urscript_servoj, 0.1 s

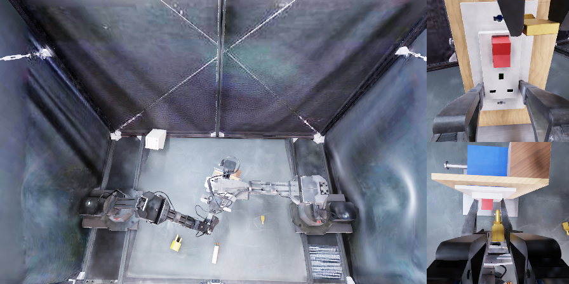R joints -3 19 -18 -13 94 104, 61 -31 199, 22 -10 -97, -30 -95 3, 15. L joints -13 40 9 95 85 -139, 107 -29 113, 94 -35 -1, -35 -94 1, 42. Camera -219 18 1251, 44 0 -90, 2 -100 1
servoj([-0.0567, 0.3301, -0.3184, -0.2337, 1.6319, 1.8223]) # right
rq_move(189) # right
servoj([-0.2185, 0.7033, 0.1498, 1.6522, 1.4775, -2.4319]) # left
rq_move(72) # left

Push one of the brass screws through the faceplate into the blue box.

servoj([-0.0748, 0.3731, -0.3934, -0.2480, 1.6563, 1.8341]) # right
rq_move(255) # right
rq_move(253) # left
